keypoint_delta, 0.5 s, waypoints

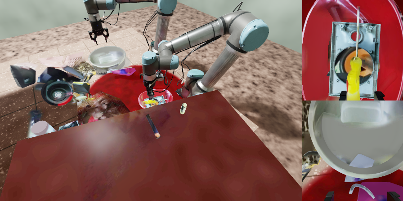R -392 561 1044, 0 100 0, 89 0 45, 72. L -9 716 617, 0 100 0, 27 0 -96, 39. Camera 874, 0 78 63, 100 0 0

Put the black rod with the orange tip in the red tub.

R500500500 L500363383546499517458499483
